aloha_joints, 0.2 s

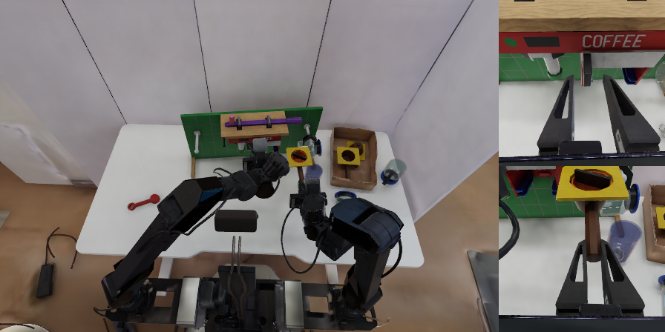R joints 38 105 -7 -81 -31 10, 322 -189 181, 96 9 -25, 9 -100 0, 16. L joints -56 136 -103 0 57 -31, 424 -43 210, 94 9 -34, 10 -99 1, 31. Camera -170 -31 992, 57 2 -82, 3 -100 0
[-0.971, 2.377, -1.791, 0.000, 0.991, -0.535, 0.32, 0.666, 1.828, -0.117, -1.408, -0.541, 0.174, 0.16]

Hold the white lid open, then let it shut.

[-0.938, 2.410, -1.825, -0.026, 0.965, -0.496, 0.31, 0.666, 1.828, -0.117, -1.408, -0.541, 0.174, 0.00]
